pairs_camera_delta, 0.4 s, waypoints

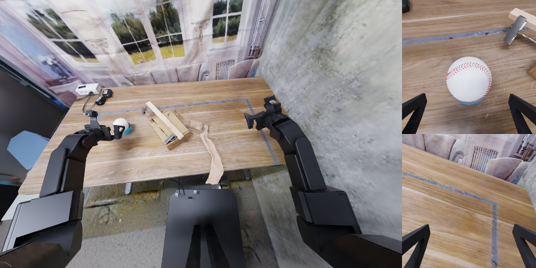R 256 -109 527, -23 -58 78, 91 -41 -3, 99. L -453 -33 582, 3 -37 93, 100 3 -2, 99. Base. Camera 589, 0 -50 -86

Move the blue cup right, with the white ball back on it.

R: position x=+0 y=+0 z=+0 | L: position x=+2 y=-20 z=+56 rotation rx=+0.0 ry=-0.4 rz=+0.2 | base forward=+0 left=+0 turn_left=+0.0
